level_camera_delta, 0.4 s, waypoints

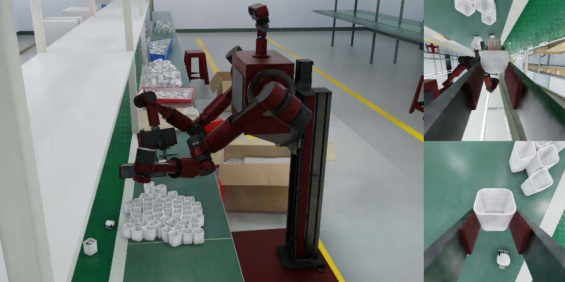R -214 784 1863, 17 92 -34, -87 -2 -49, 34. L -256 695 1631, -13 26 96, -99 -1 -13, 26. Base. Camera 868, 0 34 94, 100 0 0

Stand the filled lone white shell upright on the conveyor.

R475496468457525482466 L497499558500500500474 B500500500
